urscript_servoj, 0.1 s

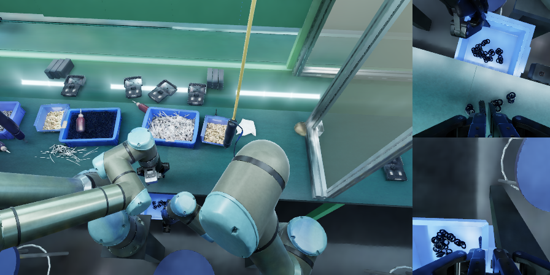R joints 150 -60 139 -188 -82 -29, 83 181 -57, 3 34 -94, -100 0 -3, 7. L joints 38 -119 156 -128 -90 -66, 233 223 45, 0 0 -100, -26 97 0, 6. Camera -140 8 1002, 51 1 -86, 5 -100 1
servoj([2.6139, -1.0557, 2.4301, -3.2784, -1.4325, -0.4982]) # right
rq_move(234) # right
servoj([0.6627, -2.0686, 2.7183, -2.2343, -1.5776, -1.1595]) # left
rq_move(237) # left

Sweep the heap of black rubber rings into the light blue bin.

rq_move(255) # right
servoj([0.9181, -1.8383, 2.6249, -2.3712, -1.5788, -0.9830]) # left
rq_move(236) # left
